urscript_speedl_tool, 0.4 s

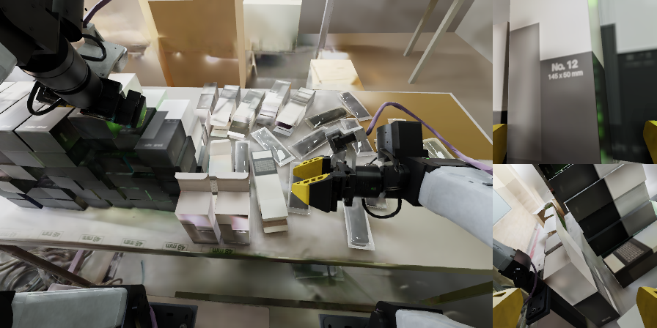R 87 355 245, -98 13 16, 20 53 82, 79. L -274 257 346, -25 82 52, 94 33 -7, 94. Camera 550, -3 78 63, 100 4 0

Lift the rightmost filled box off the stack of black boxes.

speedl(in_tool([0.114, -0.001, 0.000, -0.10, 0.17, 0.71]), a=5) # right
rq_move(54) # right
speedl(in_tool([0.012, 0.029, -0.002, -0.13, 0.06, -0.45]), a=5) # left
rq_move(2) # left
